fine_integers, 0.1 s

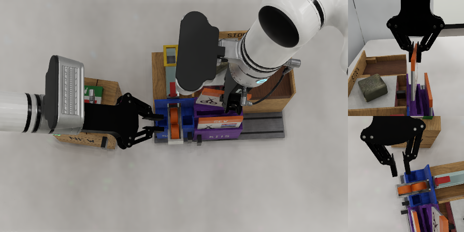R 412 -65 199, 6 11 -99, 100 -6 5, 6. L 369 50 157, 11 -85 -52, -99 -8 -7, 14. Camera 165 10 905, 28 1 -96, 5 -100 0
41152,-6467,19859,-22452,-21272,-1865,586,36899,5008,15716,16590,-15933,10088,1408

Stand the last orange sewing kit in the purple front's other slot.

41143,-6168,18901,-21362,-22929,-256,0,36884,5018,15710,16589,-15918,10091,1303
